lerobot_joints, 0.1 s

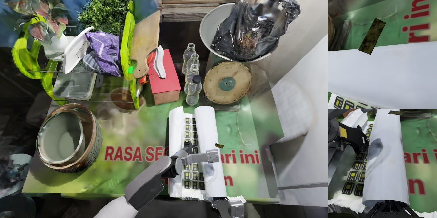R joints -75 26 -9 -127 12 -10 -16, 179 -195 60, 83 12 -54, 10 -99 -7, 0. L joints -7 6 51 -93 44 43 -35, 380 -113 15, 50 -42 -76, -87 -20 -46, 0. Camera 143 6 892, 45 2 -89, 2 -100 -2
{"right_j1.pos": -75.1, "right_j2.pos": 25.6, "right_j3.pos": -9.1, "right_j4.pos": -126.9, "right_j5.pos": 12.0, "right_j6.pos": -9.9, "right_j7.pos": -16.5, "right_grip.pos": 0, "left_j1.pos": -7.3, "left_j2.pos": 6.2, "left_j3.pos": 51.3, "left_j4.pos": -93.3, "left_j5.pos": 44.3, "left_j6.pos": 43.1, "left_j7.pos": -35.3, "left_grip.pos": 0}

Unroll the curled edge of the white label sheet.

{"right_j1.pos": -76.4, "right_j2.pos": 27.2, "right_j3.pos": -6.0, "right_j4.pos": -127.4, "right_j5.pos": 14.8, "right_j6.pos": -9.6, "right_j7.pos": -15.4, "right_grip.pos": 0, "left_j1.pos": -7.7, "left_j2.pos": 7.1, "left_j3.pos": 52.0, "left_j4.pos": -92.6, "left_j5.pos": 42.8, "left_j6.pos": 43.8, "left_j7.pos": -35.3, "left_grip.pos": 0}
